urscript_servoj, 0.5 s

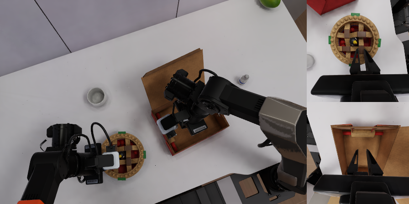R joints 38 117 -96 60 11 -57, 270 -79 73, -3 25 -97, 100 9 -1, 23. L joints -19 104 -67 48 -32 87, 234 157 63, -15 -52 -84, -96 27 0, 13. Camera 171 51 843, 24 -9 -97, -36 -93 0
servoj([0.6648, 2.0346, -1.6812, 1.0467, 0.1912, -0.9912]) # right
rq_move(195) # right
servoj([-0.3317, 1.8073, -1.1667, 0.8373, -0.5562, 1.5121]) # left
rq_move(221) # left

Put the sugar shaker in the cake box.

servoj([0.4857, 1.8290, -1.6319, 1.1010, 0.1462, -0.7523]) # right
rq_move(183) # right
servoj([-0.4897, 1.6573, -1.2698, 0.8246, -0.4838, 1.0646]) # left
rq_move(255) # left
